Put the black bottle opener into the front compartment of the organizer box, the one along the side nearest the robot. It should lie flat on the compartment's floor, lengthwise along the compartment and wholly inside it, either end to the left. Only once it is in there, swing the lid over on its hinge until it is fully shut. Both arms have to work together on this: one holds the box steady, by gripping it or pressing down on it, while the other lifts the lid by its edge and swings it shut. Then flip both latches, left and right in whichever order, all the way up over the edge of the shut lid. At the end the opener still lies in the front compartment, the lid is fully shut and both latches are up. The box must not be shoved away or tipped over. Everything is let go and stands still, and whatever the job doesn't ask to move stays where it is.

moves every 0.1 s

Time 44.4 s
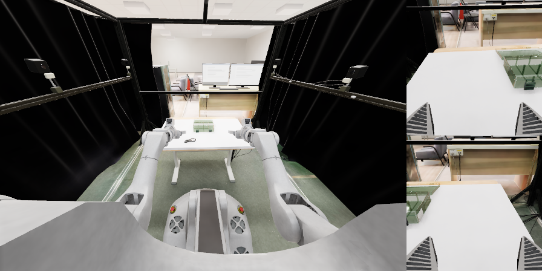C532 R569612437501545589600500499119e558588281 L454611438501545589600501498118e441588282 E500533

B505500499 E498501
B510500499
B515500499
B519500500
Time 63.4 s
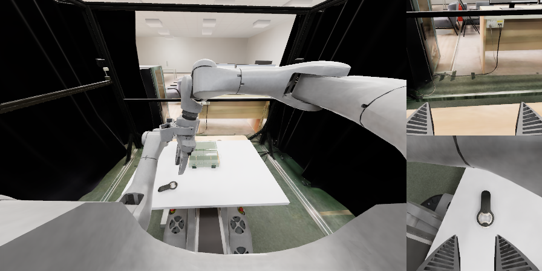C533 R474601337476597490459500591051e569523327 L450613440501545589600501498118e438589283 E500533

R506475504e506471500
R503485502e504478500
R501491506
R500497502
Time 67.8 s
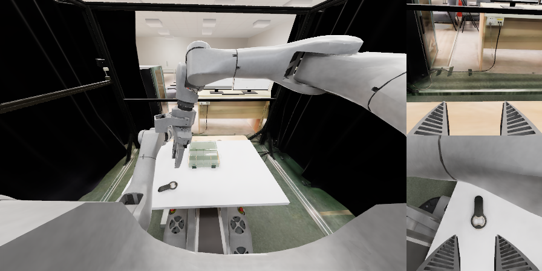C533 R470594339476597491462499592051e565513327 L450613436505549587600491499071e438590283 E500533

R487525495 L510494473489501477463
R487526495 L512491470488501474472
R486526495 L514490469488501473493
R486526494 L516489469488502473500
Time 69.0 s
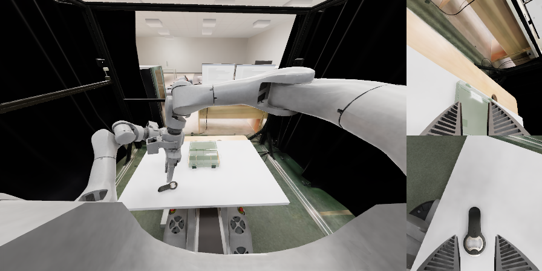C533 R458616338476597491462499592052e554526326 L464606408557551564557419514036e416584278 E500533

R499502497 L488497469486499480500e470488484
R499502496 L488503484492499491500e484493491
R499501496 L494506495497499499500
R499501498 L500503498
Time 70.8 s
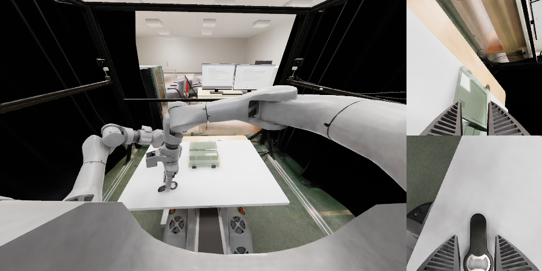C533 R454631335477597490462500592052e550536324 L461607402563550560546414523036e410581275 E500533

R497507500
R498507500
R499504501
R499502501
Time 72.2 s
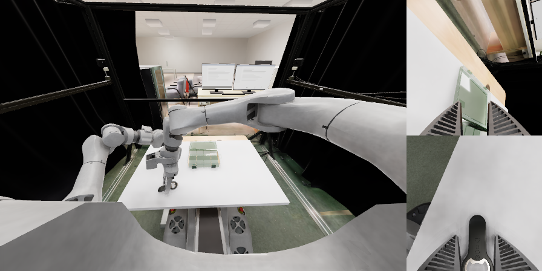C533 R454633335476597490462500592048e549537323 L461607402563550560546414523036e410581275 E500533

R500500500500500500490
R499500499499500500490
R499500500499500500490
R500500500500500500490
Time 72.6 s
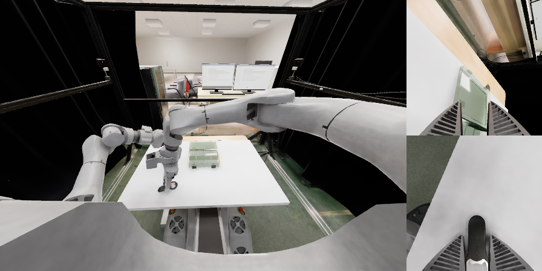C533 R453633335476597490462500592031e549537323 L461607402563550560546414523036e410581275 E500533

R501500500500500500490
R501500500500500500490
R501500501500501500490
R500500500500500500490
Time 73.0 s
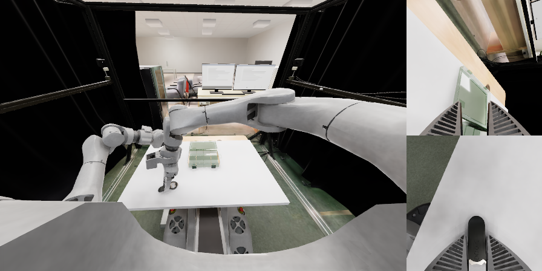C533 R453633335476597490461500592026e549537323 L461607402563550560546414523036e410581275 E500533

R501500500500500500495
R500500500500500500495
R500491500500500500495
R500482500500500500505
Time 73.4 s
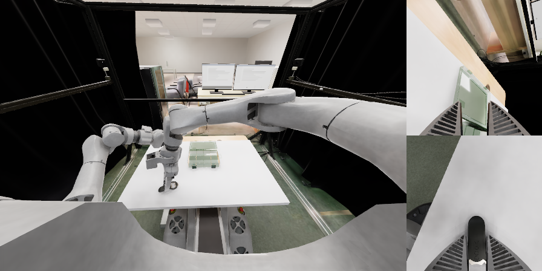C533 R454632335476597490461500592026e551536324 L461607402563550560546414523036e410581275 E500533

R507470507500503503500
R515464514499505506500
R525466523499507507500
R529469527499508508500
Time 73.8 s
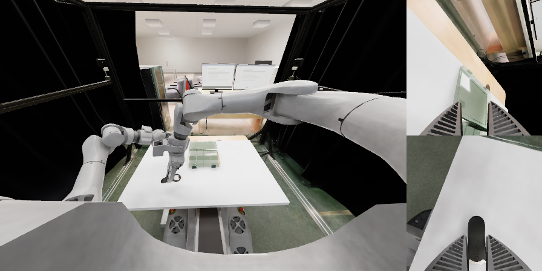C533 R460620339468594490468499595027e563533325 L461607402563550560546414523036e410581275 E500533

R535479531499508508500
R538487533499508508500
R539493534499508508500
R540497533498507508500
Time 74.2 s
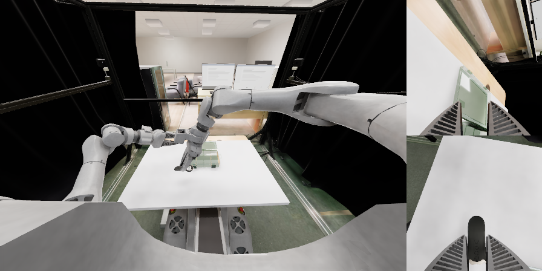C533 R475615352457590492479498598027e583533323 L461607402563550560546414523036e410581275 E500533

R541498534498507508500
R542500534499507508500
R543501534499507508500e536514480
R543501533498507507500e530514480
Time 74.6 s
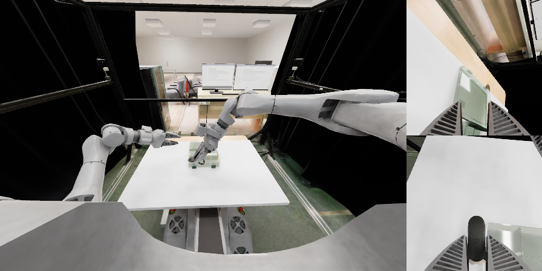C533 R492615365447585495488498599027e598537316 L461607402563550560546414523036e410581275 E500533

R541501532498508507500
R540500532499507508500
R531499525499505506500
R523499519499504504500
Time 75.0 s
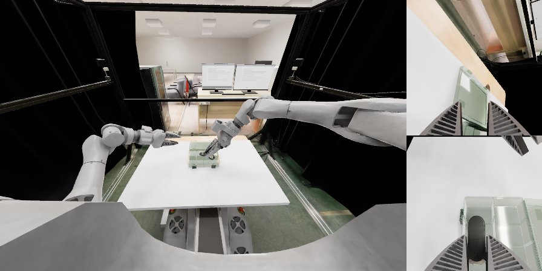C533 R506615376440580498497500600027e606540311 L461607402563550560546414523036e410581275 E500533

R510498510500502502500
R502498504
R498497500
R498497500
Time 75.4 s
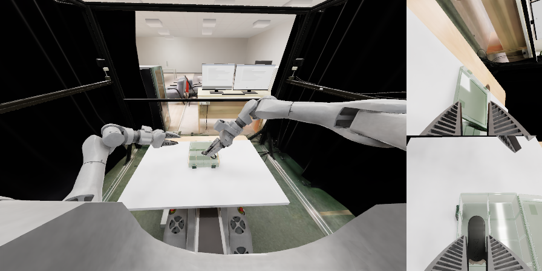C533 R508615378439579498498500600027e606540310 L461607402563550560546414523036e410581275 E500533

R498497501
R498498501
R499498501
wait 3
R497507498
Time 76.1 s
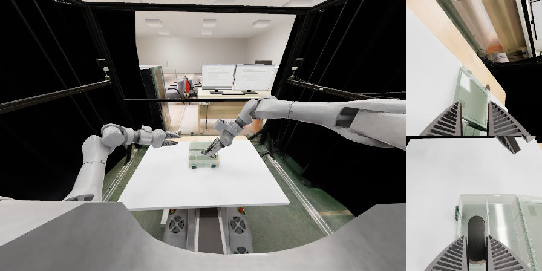C533 R507615378439579499498500600027e606541310 L461607402563550560546414523036e410581275 E500533

R495515495
R497522495
R499526495
R501522498
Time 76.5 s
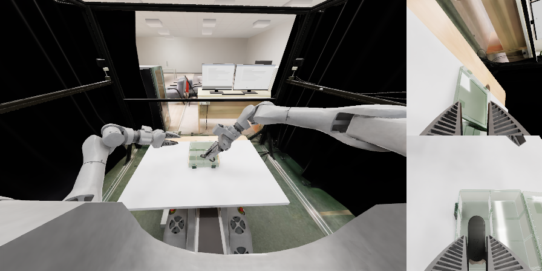C533 R506622377438579499498500600027e605544309 L461607402563550560546414523036e410581275 E500533

R501517498
R501514499
R501513498
R501509498
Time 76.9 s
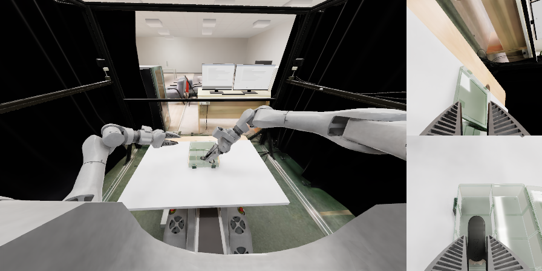C533 R506626377438578499498500600027e605545309 L461607402563550560546414523036e410581275 E500533

R501505499
R502504499
R502504499
R502504499
R502504499
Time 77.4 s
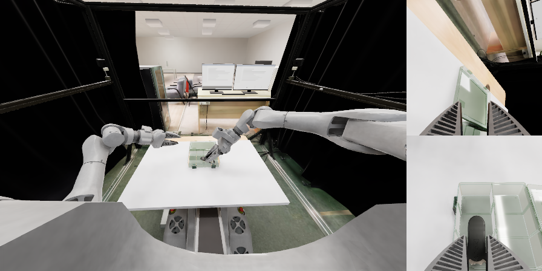C533 R506626377438579499498500600027e605546309 L461607402563550560546414523036e410581275 E500533

R501502499
hold
hold
R501500499500500500514
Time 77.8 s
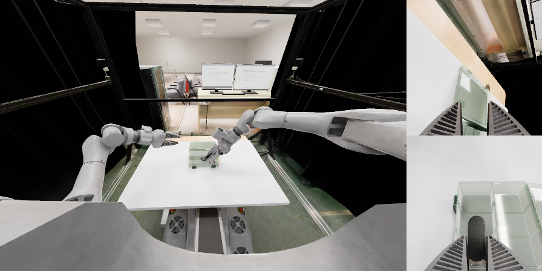C533 R506627377438579499498500600028e605546309 L461607402563550560546414523036e410581275 E500533

R501499500500500500506
R505494500
R508490500
R512480502
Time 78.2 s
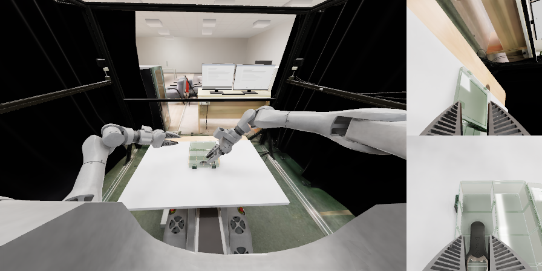C533 R508625376439579498497500600032e606545308 L461607402563550560546414523036e410581275 E500533

R515473503
R514472504
R511475504
R506484503
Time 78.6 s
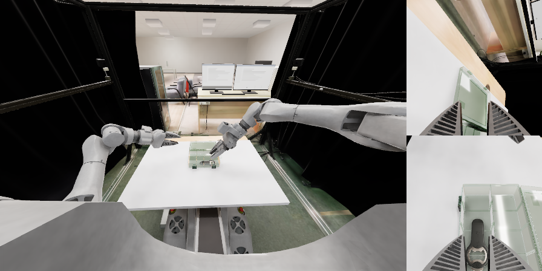C533 R513617376439579498497500600032e609541307 L461607402563550560546414523036e410581275 E500533

R502491503
R500494502
R500495501
R500495501
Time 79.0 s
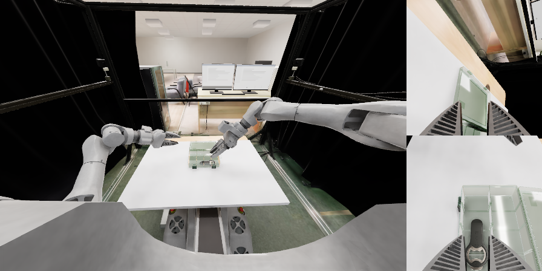C533 R513616376439579498498500600032e610540307 L461607402563550560546414523036e410581275 E500533

R500497501
R500498501
hold
hold
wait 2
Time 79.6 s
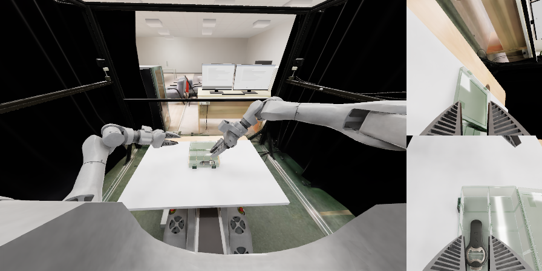C533 R513615377439579499498500600032e610540307 L461607402563550560546414523036e410581275 E500533

R509499504500500501530 L505507504
R519499507500500501530 L509515508
R534499514501500502516 L518527515e502498507
R544500518 L525536520e501496511
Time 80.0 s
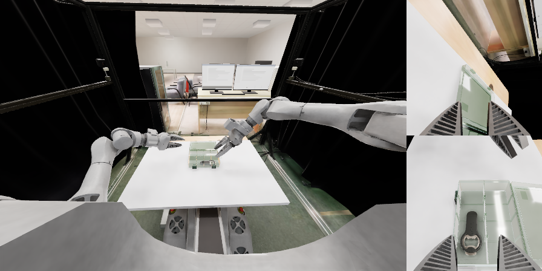C533 R523614380437578498498500600061e611540306 L467616406563550559547414522036e412582277 E500533

R541506517500500502500 L518536520
R532509513 L517530518
R517518506 L512517512
R504524502 L506506507e494493505
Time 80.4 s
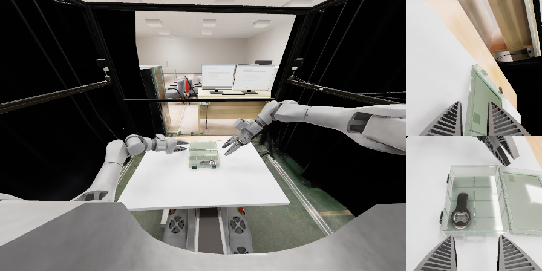C533 R534617386436576499498500600061e611542305 L473626411563550559546414522036e413581280 E500533

R495528499 L501501504e491492502
R493530497 L494500503
R491525496 L497500501
R491519496
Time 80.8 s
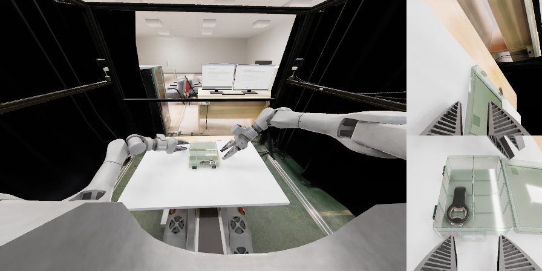C533 R531626386435576499498500600061e608546306 L473627412563550560546414522036e411579281 E500533

R494512496
R498508496 Le496496500
R500506497 Le496497500
R500505497 L497500500
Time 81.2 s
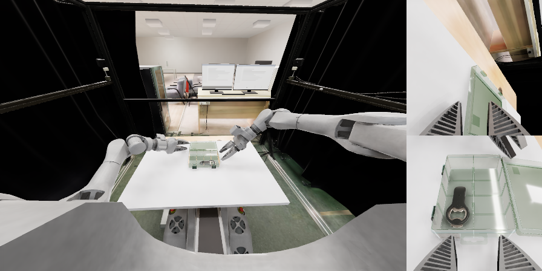C533 R530627386435576499498500600061e607547306 L473626412563550560546414523036e411579281 E500533

R500505497e502497500
R500504498
R499496503
R499497502
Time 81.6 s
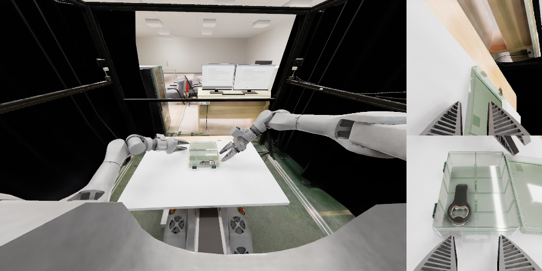C533 R530628385436577498498500600061e607546306 L473626412563550560546414523036e411579281 E500533

hold
hold
hold
hold
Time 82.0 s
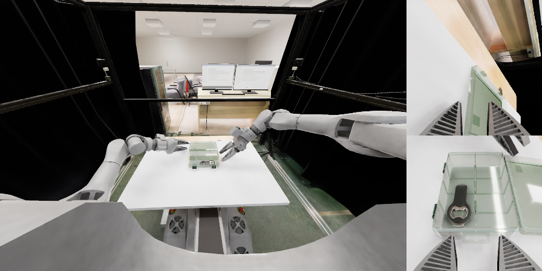C533 R530628385436577498498500600061e607546307 L473626412563550560546414523036e411579281 E500533

hold
hold
R500500500500500500460 L503505503
R500500500500500500460 L506509505
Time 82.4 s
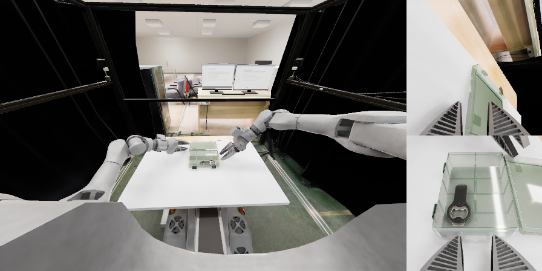C533 R530628385436577498498500600040e607546307 L474628412563550560546414523036e411579281 E500533

R500500500500500500460 L508508508
R500500499500500500462 L510504509
R500500499500500500462 L511501509
R501500500500500500462 L511500509
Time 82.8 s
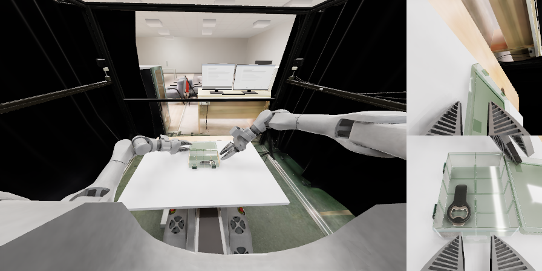C533 R530628385436577498498500600039e608546307 L478630415563550560546414523036e413578284 E500533

L508497507501501501500
L505495505502501502500
Re502494501 L503490503505503504500
Re502493501 L503485501507505506500
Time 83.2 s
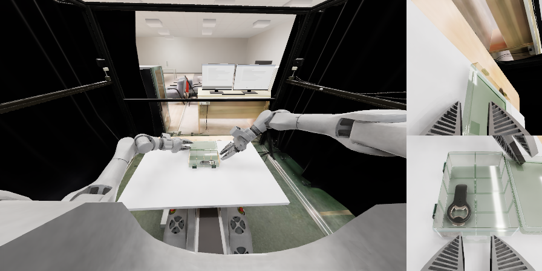C533 R530628385435576499498500600039e608545307 L479628416562550560551416518037e413578285 E500533

L502490503506505505500
L501498506505504504500
L502500515506506506500
L502500523509507508500e495476526
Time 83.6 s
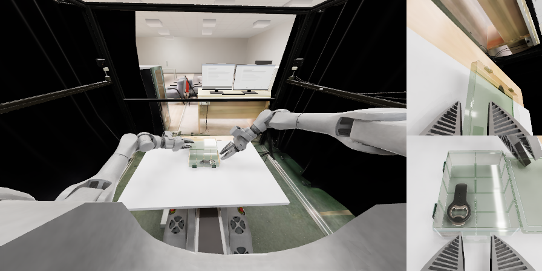C533 R530628385436577499497500600039e608544307 L482629419563550559558419506037e412573290 E500533

L502495529510509509500
L501493533510509509500
L500479526512511509500
L499469516514513510500
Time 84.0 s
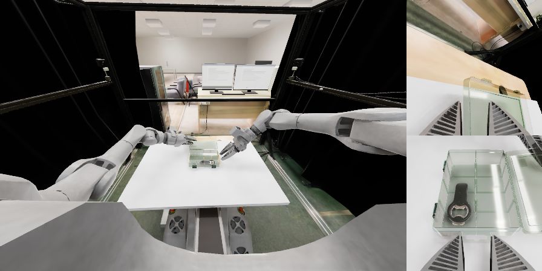C533 R530628385436577498498500600039e608544307 L484627428566551556568428485037e411561301 E500533

L497460504517518512500
L497454495519521513500
Re501494501 L495452486520522513500
Re502493501 L494456479521522514500
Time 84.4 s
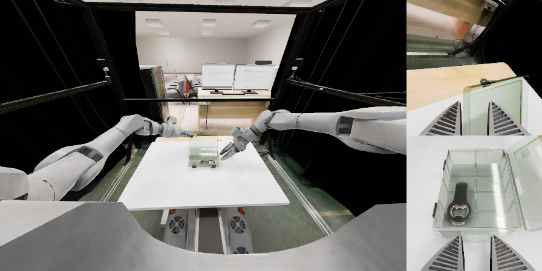C533 R530628385435576498498500600039e608544307 L485613424572550548569446452037e405552303 E500533

R501499501 L494464473522521514500
L494469469523520514500
L494481465523519514500
L495489463524518514500
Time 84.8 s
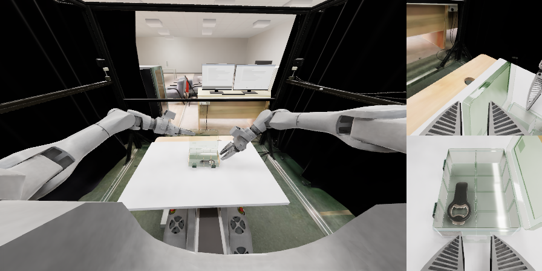C533 R530628385436577498497500600039e608543307 L484599410576549542555485418037e394545293 E500533

L495498463523517515500e479496468
L495502463523517516500e482495470
L497507464523517516500
L496508465522517516500
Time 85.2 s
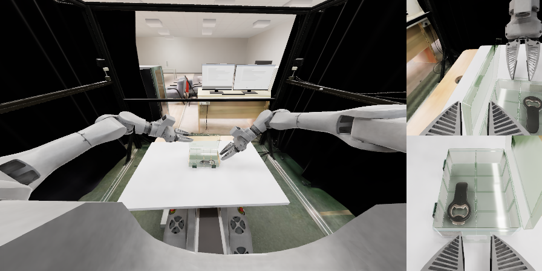C533 R530628385436577498498500600039e608543307 L483599398575551541536521409037e387543282 E500533

L495510470522518516500
L494512475522518517500
L496515475522518517500
L496515476522518516500
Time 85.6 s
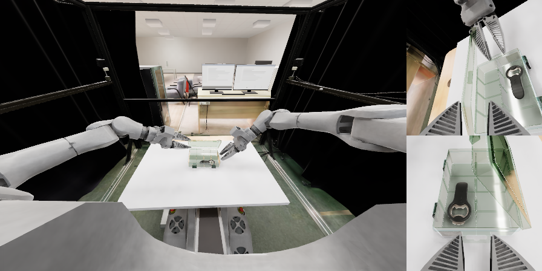C533 R530628385436577498498500600039e608543307 L481604386572556540500558419037e383538276 E500533

Re501494501 L496516479521519516500e498503490
Re501494502 L496517482521520516500e499507493
R500499502 L497519483520519515500
L497517486520519515500
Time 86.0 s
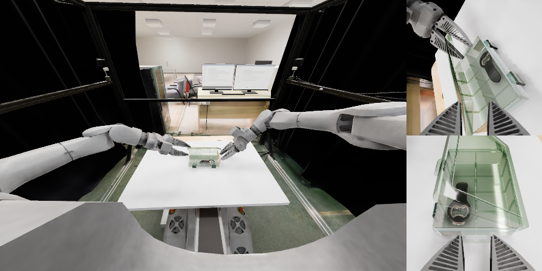C533 R530628385436577499497500600039e608541308 L480611379570561538464576445037e383539273 E500533

L496519488520520515500
L496522489520520515500e502511499
L498521492518518513500e503514498
L500524491516516510500
